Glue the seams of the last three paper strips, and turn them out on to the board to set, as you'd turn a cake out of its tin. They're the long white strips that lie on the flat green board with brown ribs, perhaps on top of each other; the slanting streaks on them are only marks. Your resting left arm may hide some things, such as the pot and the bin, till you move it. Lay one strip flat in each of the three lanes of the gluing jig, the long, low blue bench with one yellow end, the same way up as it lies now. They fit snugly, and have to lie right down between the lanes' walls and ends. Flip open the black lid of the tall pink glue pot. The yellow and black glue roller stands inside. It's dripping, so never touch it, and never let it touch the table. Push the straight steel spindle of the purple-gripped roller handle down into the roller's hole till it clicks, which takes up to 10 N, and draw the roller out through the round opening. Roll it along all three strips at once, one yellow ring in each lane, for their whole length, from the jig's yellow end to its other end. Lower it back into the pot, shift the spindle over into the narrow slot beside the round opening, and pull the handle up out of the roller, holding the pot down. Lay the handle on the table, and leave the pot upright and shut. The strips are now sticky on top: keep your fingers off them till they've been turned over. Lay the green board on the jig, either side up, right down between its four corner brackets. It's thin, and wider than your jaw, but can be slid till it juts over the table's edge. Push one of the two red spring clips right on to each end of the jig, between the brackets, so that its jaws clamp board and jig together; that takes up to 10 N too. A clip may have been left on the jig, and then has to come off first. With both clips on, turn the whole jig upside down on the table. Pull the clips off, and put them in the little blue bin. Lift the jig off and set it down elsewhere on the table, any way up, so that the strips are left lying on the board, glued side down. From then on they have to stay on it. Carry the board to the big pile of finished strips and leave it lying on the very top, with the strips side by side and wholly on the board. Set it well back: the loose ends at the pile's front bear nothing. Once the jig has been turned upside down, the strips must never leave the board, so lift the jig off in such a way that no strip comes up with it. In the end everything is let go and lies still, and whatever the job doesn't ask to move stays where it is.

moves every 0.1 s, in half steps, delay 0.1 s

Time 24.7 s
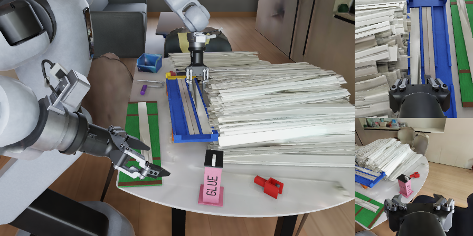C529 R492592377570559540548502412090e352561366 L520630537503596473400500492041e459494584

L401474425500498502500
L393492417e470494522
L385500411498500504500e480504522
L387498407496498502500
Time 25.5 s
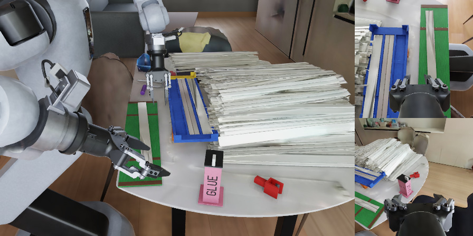C529 R492592377570559540548502412090e352561366 L482627506505596474401501485041e454491584

L440564451
L454576460
L470568476
L484554488e546534462
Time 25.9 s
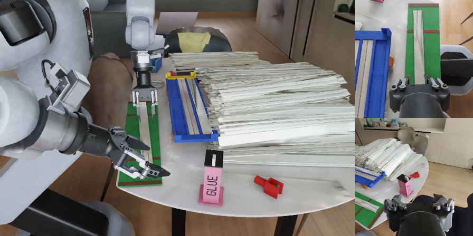C529 R492592377570559540548502412090e352561366 L472640497504596474401500487041e468496574

L496528496e524512472
L496510502
hold
hold
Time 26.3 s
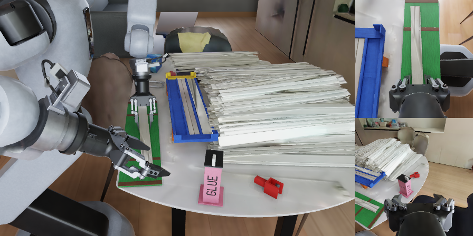C529 R492592377570559540548502412090e352561366 L471645496503596474401500487041e473500570

L498504500
L498508498
L498510500
L500508500
L500506500e506498484
L500508500e508498484
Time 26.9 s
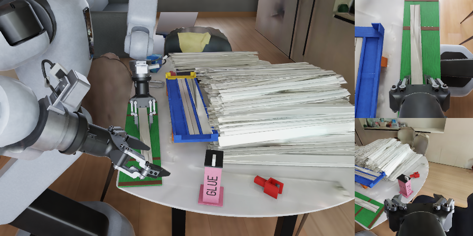C529 R492592377570559540548502412090e352561366 L471646496503596474401500487041e474501569

L500506502
L500506502
L500508500
L500506500
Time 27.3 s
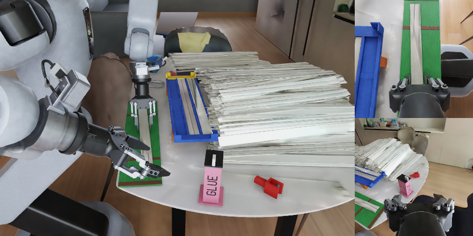C529 R492592377570559540548502412090e352561366 L471648496503596474401500487041e475501567

L500506500
L500500500
hold
L500498500
L500496502
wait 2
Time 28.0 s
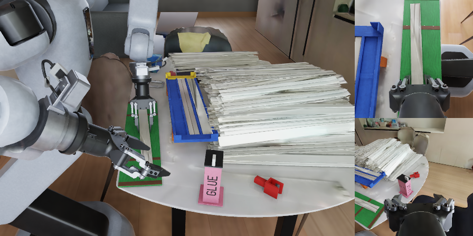C529 R492592377570559540548502412090e352561366 L471648496503596474401500487041e475501567

hold
hold
L498500500500500500484
L500500500500500500484
L500500500500500500490
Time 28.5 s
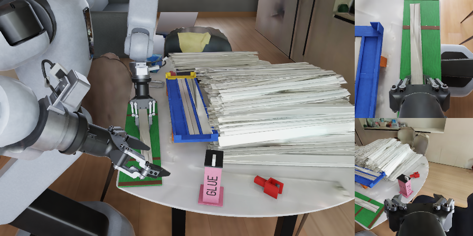C529 R492592377570559540548502412090e352561366 L471647496503596474401500487034e475501567

L500500500500500500493
L500500500500500500493
L500500500500500500493
L500482500
L500462500
L506436504
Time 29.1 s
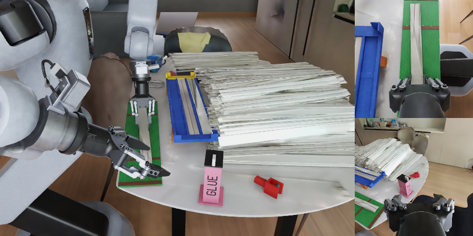C529 R492592377570559540548502412090e352561366 L470645496503597474401499487033e472498568

L510422510
L528414528
L538412542
L559440573500500496490
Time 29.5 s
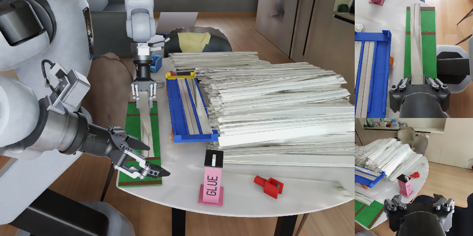C529 R492592377570559540548502412090e352561366 L472630500501597474401498488033e460487575

L575470591500502496490e434476539
L581490603500500498490e454494534
L583494605500500498490
L581496603500500498490
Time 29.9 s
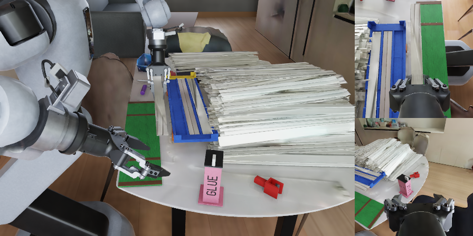C529 R492592377570559540548502412090e352561366 L485624518501596473400499491033e447482583

L579498599502500498490
L557520571e506530526
L538542544500500498490e522542524
L512550516
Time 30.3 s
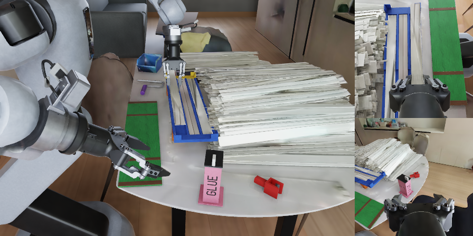C529 R492592377570559540548502412090e352561366 L498626535502597474400500492033e445486588

L506544504
L500526498
L502508498
L504498498
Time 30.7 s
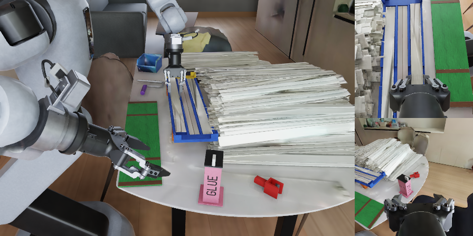C529 R492592377570559540548502412090e352561366 L499633536502596474400500492033e449491589

hold
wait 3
L500506498
L500514498498500500490
L498518498
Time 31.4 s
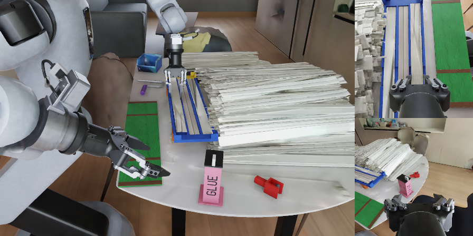C529 R492592377570559540548502412090e352561366 L499634536502596473400500492033e450491589

L500514500
L500508500
hold
hold
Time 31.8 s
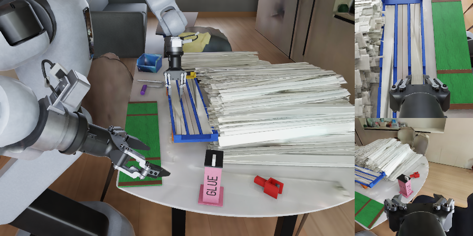C529 R492592377570559540548502412090e352561366 L499636536502596473400500492033e451492589

hold
L500502500498500500514
L500502500498500500507
hold
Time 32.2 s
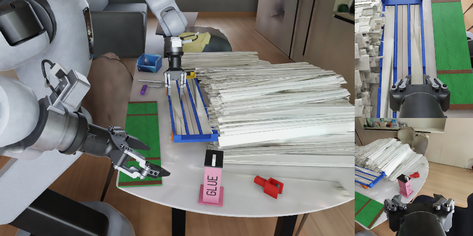C529 R492592377570559540548502412090e352561366 L499636536502596472400500492038e451493589

hold
hold
hold
hold
R514506510502488498460 L498472500
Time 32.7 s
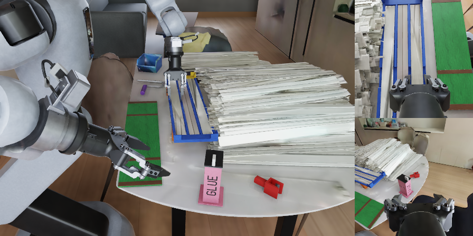C529 R492592377570559540548502412090e354561365 L499636536502596472400500492040e450492590

R528514518504474496460 L496444500
R546526528508458494460e583462425 L482434534510504506490
R558534535510448492469e619458411 L463438572518508514490
R564544537512442496481 L457462604526510518494e468464488
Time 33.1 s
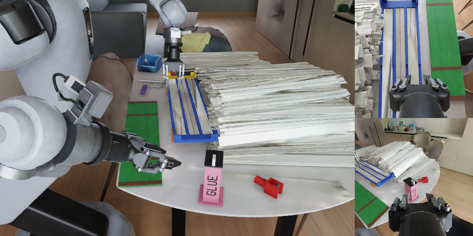C529 R499594384561554558568502427044e366556356 L495627540497597476400495495034e445487589

R568542535512440494491 L455482620530512520500e486478488
R572542533510440492500 L449492624532514524500
R570544533510442494500 L449492622532514524500
R562550537506456496500 L447496624532514522500
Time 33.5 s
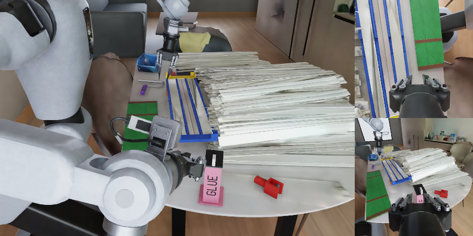C529 R512600394531543585594501466030e402545341 L484623564479598498402479502031e442481585

R552560540500468500500 L443500623530514522500e516500488
R528554536500484502500 L445520604524510520500e520518504
R518540530 L449542582518506514500
R504522512 L452564554510502510500
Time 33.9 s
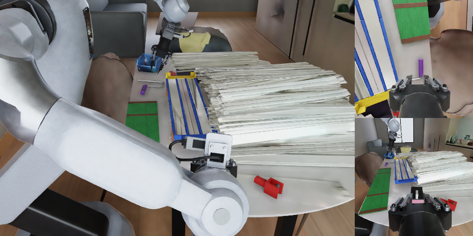C529 R522609403514541590599499485030e434534343 L473625588466592520407465506031e446482583

R500506508 L456578534504500504500
L466568522
L472552512
L488526504
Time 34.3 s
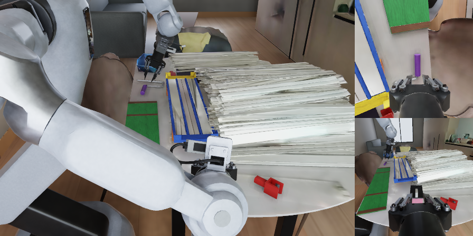C529 R522611404514541590599500484030e435534343 L466639595464590523408462505031e451489586

L496508502e498510510
Le496504508
L504500498
L504498498
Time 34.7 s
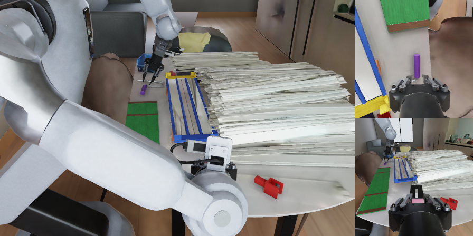C529 R522611404514541590599500484030e435534343 L464641595463590523408461505031e452491588

L504498498
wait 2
R500506510500500502491
R500514520498500502491
R500518528498500500494
R498518528
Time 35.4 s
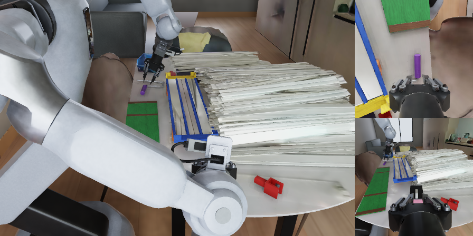C529 R523612407515541590599500484023e436534343 L465641595464590523408462505031e452491588

R498514526
R500512524
R500508514
R498504504
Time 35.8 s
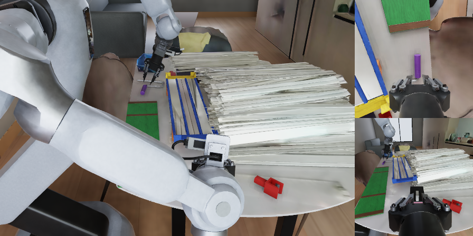C529 R523615412515541590599500484022e437534344 L465641595464590523408462505031e452491588

hold
hold
R500500498500500502484
R500500498500500502484
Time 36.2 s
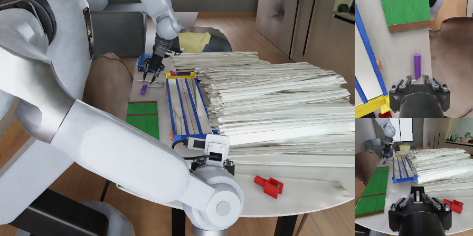C529 R523615412514542590599500484020e438534344 L465641595464590523408462505031e452491588

R500500498500500500489
hold
hold
hold
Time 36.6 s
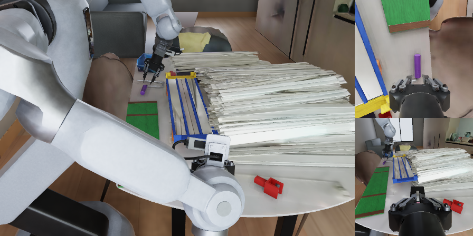C529 R523615412514542590599500484008e437534344 L465641595464590523408462505031e452491588

R500498500494500502500
R502494500486500502500
R502490504478500504500
R502486506472500504500
R502482508468500504500
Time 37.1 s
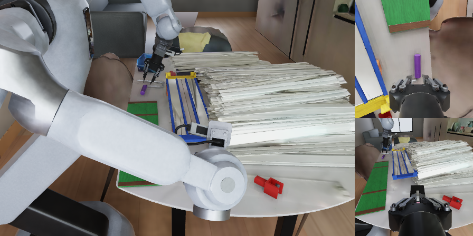C529 R523615412513553584599501484008e435533343 L465641595464590523408462505031e452491588

R502480510468500504500
R502482510468500504500
R502482510466498504500
R502484512466498504500
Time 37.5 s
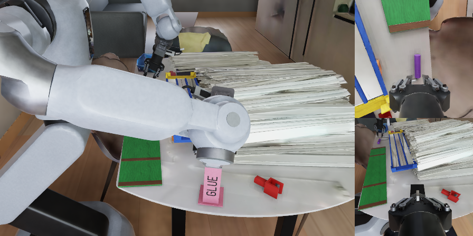C529 R523613413511572568599501483008e432530343 L465641595464590523408462505031e452491588

R502486512466498504500
R500488510468498504500
R500490508470498504500
R500492506480500504500
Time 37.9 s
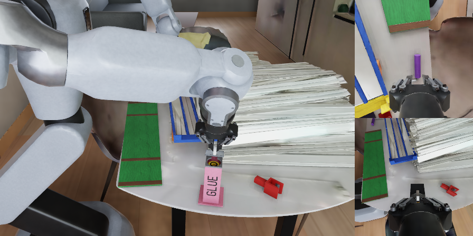C529 R523611414508587549599500484008e436525345 L465641595464590523408462505031e452491588

R500496506486500502500
R500498502492500500500
hold
hold
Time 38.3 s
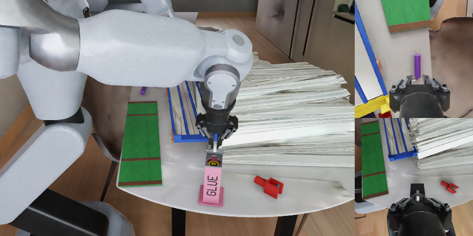C529 R523610415507591541599500484008e439522346 L465641595464590523408462505031e452491588

hold
R500500500500500500508
R500500500500500500508
R500500500500500500507
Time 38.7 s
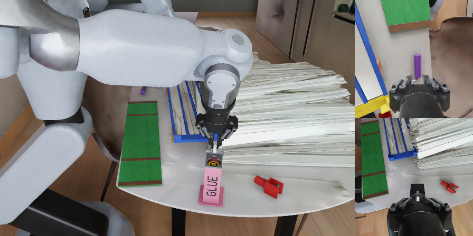C529 R523610415507591541599500484011e439522346 L465641595464590523408462505031e452491588

hold
hold
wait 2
R498482488514500498500
R496466476526500496500
